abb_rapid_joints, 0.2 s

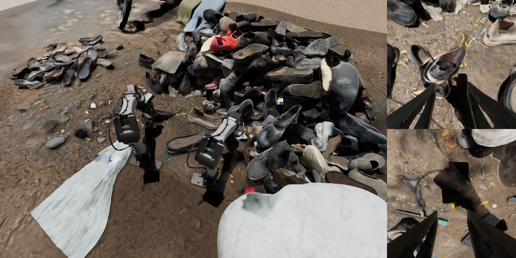R joints -14 74 58 -70 7 41, 208 -278 115, 4 -15 -99, -82 -57 5, 53. L joints 29 75 61 -47 23 37, 308 300 172, 58 -13 -80, -23 -97 -1, 58. Camera -414 -250 1008, 60 20 -78, 31 -95 0
T_ROB_R: MoveAbsJ [-13.9,74.5,58.3,-69.5,7.4,41.1], vmax, fine, tool0;
T_ROB_R: g_MoveTo 53.4;
T_ROB_L: MoveAbsJ [29.0,74.9,61.2,-47.1,23.1,36.5], vmax, fine, tool0;
T_ROB_L: g_MoveTo 57.7;

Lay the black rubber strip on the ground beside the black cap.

T_ROB_R: MoveAbsJ [-6.9,90.4,70.5,-72.6,3.2,47.7], vmax, fine, tool0;
T_ROB_R: g_MoveTo 54.6;
T_ROB_L: MoveAbsJ [40.5,68.4,53.7,-36.1,18.4,23.7], vmax, fine, tool0;
T_ROB_L: g_MoveTo 58.1;
